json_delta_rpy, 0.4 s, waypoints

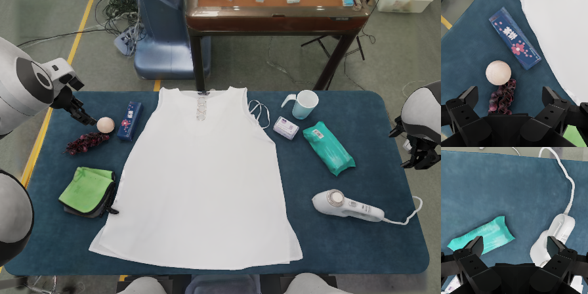R 387 -487 227, -5 -1 -100, -100 -2 5, 85. L 563 443 173, 10 -13 -99, -76 -65 0, 85. Camera 151 3 837, 39 0 -92, -2 -100 -1

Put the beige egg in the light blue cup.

{"right": {"position": {"x": 0.2, "y": -0.9, "z": -0.6}, "rotation": {"roll": 0.2, "pitch": 0.0, "yaw": -0.1}}, "left": {"position": {"x": 24.0, "y": 17.5, "z": -36.7}, "rotation": {"roll": -0.5, "pitch": -0.5, "yaw": 4.2}}}
